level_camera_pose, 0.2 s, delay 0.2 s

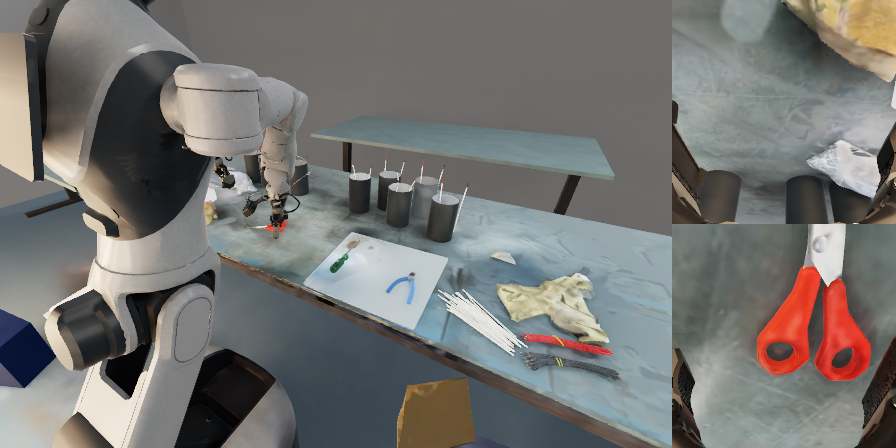R -231 586 971, -12 99 4, -3 -4 100, 119. L -478 456 1098, 0 100 0, -89 0 46, 120. Camera 592, -1 50 86, 100 1 0
R442647493488599504497496600119 L380614524500600500411500546120

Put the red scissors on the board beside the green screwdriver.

R443647493491600503503497600094 L380614524500600500411500546121
